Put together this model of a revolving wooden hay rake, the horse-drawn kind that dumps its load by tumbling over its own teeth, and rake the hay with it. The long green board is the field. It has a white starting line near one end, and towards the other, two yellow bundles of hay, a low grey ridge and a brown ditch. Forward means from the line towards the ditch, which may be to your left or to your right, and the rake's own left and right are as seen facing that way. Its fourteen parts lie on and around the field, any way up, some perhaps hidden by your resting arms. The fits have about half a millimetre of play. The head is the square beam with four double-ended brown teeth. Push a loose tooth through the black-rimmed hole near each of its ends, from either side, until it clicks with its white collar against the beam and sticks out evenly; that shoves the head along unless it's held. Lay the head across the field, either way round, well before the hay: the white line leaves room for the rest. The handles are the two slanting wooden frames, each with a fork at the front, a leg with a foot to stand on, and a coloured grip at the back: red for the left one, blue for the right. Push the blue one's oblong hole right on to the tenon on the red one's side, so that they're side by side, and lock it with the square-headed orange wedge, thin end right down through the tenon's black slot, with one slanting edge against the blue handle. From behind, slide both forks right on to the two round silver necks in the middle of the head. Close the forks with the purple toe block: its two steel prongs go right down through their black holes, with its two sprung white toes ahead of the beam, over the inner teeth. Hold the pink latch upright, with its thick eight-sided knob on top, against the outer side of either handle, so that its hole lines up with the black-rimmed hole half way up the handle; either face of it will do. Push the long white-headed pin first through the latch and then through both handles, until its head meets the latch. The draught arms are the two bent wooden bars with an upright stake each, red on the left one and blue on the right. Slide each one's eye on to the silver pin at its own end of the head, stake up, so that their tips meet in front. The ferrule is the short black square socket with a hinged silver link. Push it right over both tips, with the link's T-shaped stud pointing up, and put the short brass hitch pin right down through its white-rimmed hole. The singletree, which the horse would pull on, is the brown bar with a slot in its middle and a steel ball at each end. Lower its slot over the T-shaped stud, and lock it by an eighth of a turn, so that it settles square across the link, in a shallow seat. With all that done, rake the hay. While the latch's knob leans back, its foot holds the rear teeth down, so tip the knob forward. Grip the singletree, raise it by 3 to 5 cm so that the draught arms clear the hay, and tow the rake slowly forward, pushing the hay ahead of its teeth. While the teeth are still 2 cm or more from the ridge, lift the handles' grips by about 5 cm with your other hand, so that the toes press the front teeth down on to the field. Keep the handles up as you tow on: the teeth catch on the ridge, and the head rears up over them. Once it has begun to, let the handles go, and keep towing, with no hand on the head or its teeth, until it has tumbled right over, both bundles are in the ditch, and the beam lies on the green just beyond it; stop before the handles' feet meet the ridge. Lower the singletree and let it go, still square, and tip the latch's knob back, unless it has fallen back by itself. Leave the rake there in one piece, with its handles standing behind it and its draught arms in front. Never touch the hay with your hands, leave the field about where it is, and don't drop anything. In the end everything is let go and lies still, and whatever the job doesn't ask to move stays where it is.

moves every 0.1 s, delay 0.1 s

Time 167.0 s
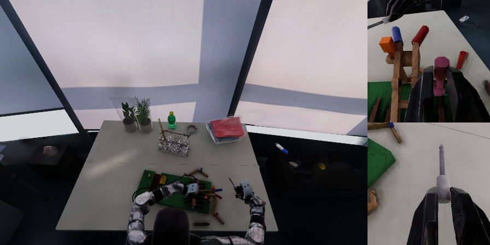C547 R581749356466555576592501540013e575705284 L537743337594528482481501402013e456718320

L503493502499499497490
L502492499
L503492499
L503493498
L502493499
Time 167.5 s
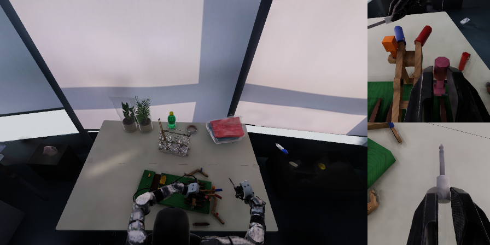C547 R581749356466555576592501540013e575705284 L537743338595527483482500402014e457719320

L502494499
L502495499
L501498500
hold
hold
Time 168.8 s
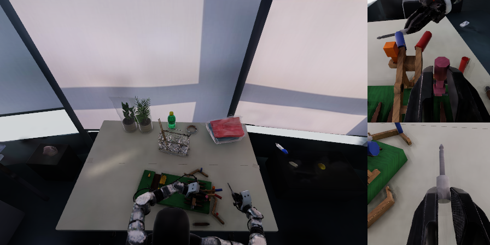C547 R577753347466541585594512531013e576707274 L538741338595525482482500402014e457719320

R474478475513510516490
R475474476512510515490
R480477480509508512490
R478479479507508513490
R476481477505508513490
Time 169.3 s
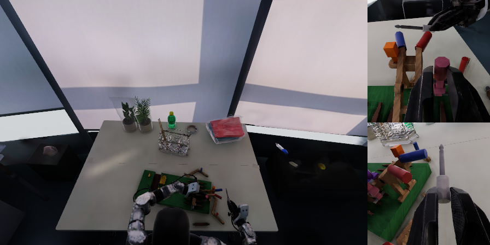C547 R567746336474522594594528520013e575702263 L538741338595525482482500402014e457719320

R474483475503507513490
R470488477500506513490
R465494477498505514490e493500478
R466498477496505514490e492503478
R464505477492504514490
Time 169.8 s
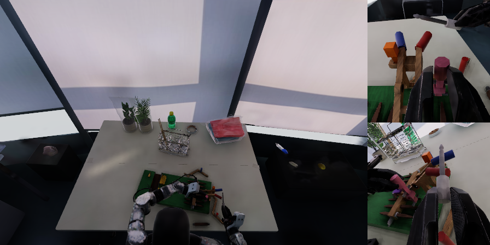C547 R556741327482516597589545509013e573700256 L538741338595525482482500402014e457719320

R461509478490503513490
R467511480490503512490
R469512482490502511490
R470512485490501511490
R471511486490502511490
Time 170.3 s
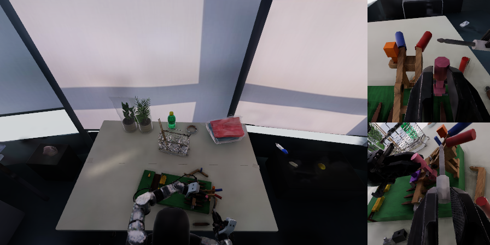C547 R544744321484524596581559498013e570703250 L538741338595525482482500402014e457719320

R476509488491501509490
R480508492492500507490
R483508496494500506490
R485508497495500505490
R486507496495500505490
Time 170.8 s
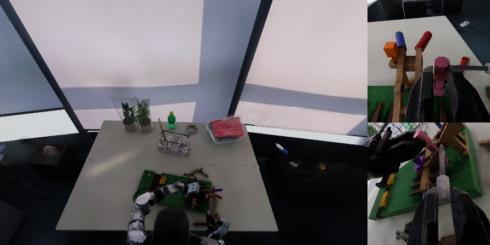C547 R537748319484531594575566491013e568707248 L538741338595525482482500402014e457719320

R487507495495499505490
R487506496495499505490
R488506496495500505490
R490505495495501505490
R492503495497500504490
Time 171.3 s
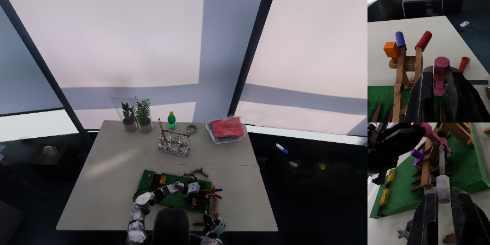C547 R534750320483534592573568489013e568711248 L538741338595525482482500402014e457719320

R494501495498500503490
R495501495498500503490
R495501495498500503490
R495501495498500503490
R496500495
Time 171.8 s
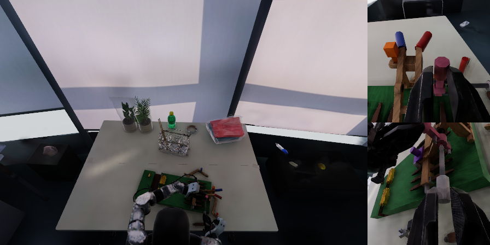C547 R533751320482535592571569488013e567711248 L538741338595525482482500402014e457719320

R497500497
R498500498
hold
hold
hold
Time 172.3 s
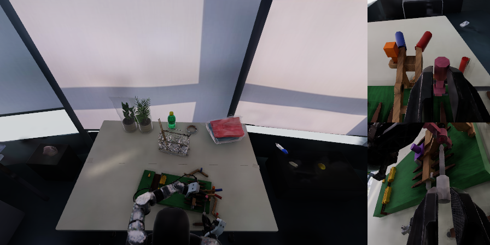C547 R532751319482536592570570487013e567711248 L538741338595525482482500402014e457719320

R501500503
R502500505500501499490
R502500505
R502501503
R502500504
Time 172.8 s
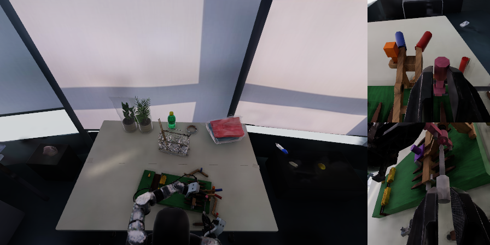C547 R532751320482536592571570487013e567712248 L538741338595525482482500402014e457719320

R502500506
R503500507
R503501508
R503501508
R503500509
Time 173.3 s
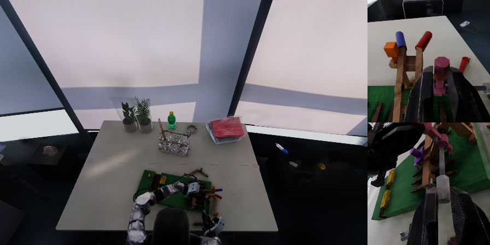C547 R533751322483536592570570486013e568713249 L538741338595525483482500402014e457719320

R502500507
R502500508
R502500509
R502500508
R501500505
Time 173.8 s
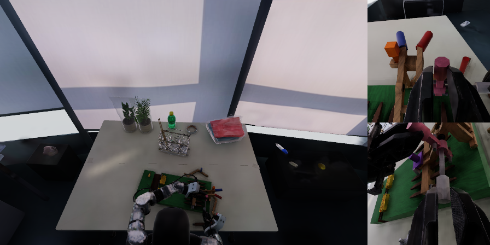C547 R534751325483536592570570486013e568714251 L538741338595525483482500402014e457719320

R501500503
R501500502
R501500502
R501500502
hold
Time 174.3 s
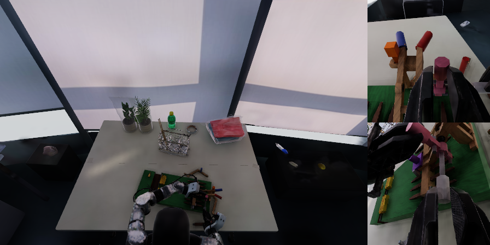C547 R534751325483536592570570486013e569714252 L538741338595525483482500402014e457719320

hold
hold
hold
R500500503 L500500503
R501500506500500501490 L501499505500500501490
R501501505 L501500507
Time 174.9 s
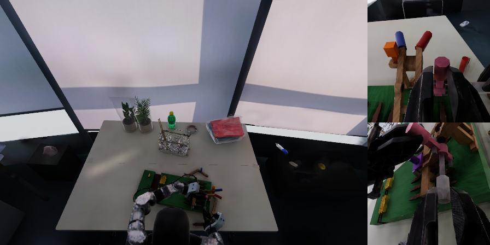C547 R534751326482536592570570486013e569714252 L538741338595526482482500402014e457719320

R502501505 L501500507
R501501504 L500500506
R502501505 L500499508
R502500506 L501499508
R502501504 L501500507
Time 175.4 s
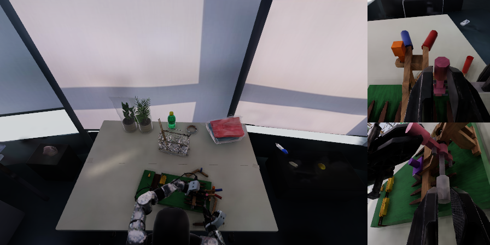C547 R534751328482535592570570486013e569715254 L538741341595526482482500402014e459718320

R501501502 L500500504
hold
hold
hold
L498499500499500493490
L495499500498500486490
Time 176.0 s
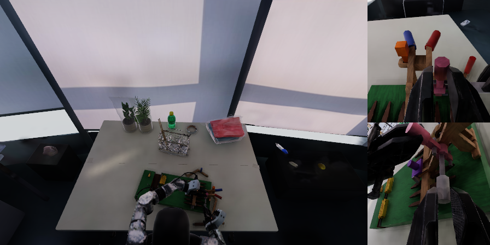C547 R534751329482536592570570486013e569715255 L538741341595526482482499402014e461719320

L495499502498500488514
L497499502500500494514
L499500501500500499512
L499502500
L499503500
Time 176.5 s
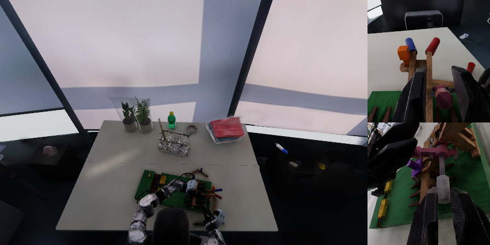C547 R534751329482536592570570486013e569715255 L538740342597514482482500402026e461722319

L499503500
L499503500
L496498500
L493493501
L489485501500500500506
L487479503500499499506
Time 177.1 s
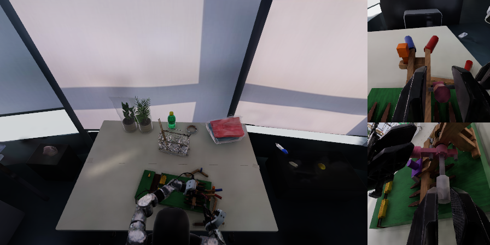C547 R534751329482536592570570486013e569715255 L536740342597515481481499402028e459721319

L485485504501501506510
L485495504502503513507
L486505505503504519510
L485512505502503521507
L489517506503502522510
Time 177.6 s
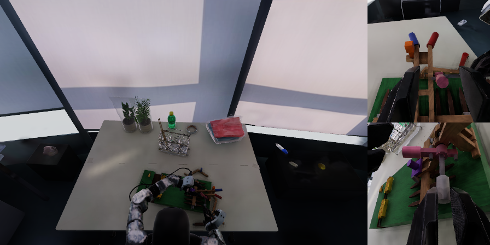C547 R534751329482536592570570486013e569715255 L530736344593529480479500402043e454714321

L491519508504500522506
L496521510505498522506
L500521512505497523500
L504519513506496522500
L505518516506494522500
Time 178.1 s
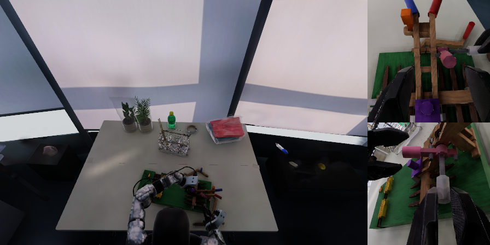C547 R534751329482536592570570486013e569715255 L530743346579558480477499403053e459708324

L505520512505495515500
L504521509503496508500
L503519507502497503500
L503516505
L502511505
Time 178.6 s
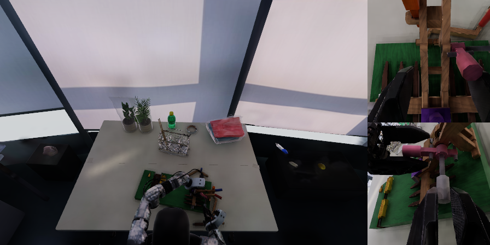C547 R534751329482536592570570486013e569715255 L534750347570570485480499402053e469707323

L501509504
L502508503
L502509502
L502509502
L502509503
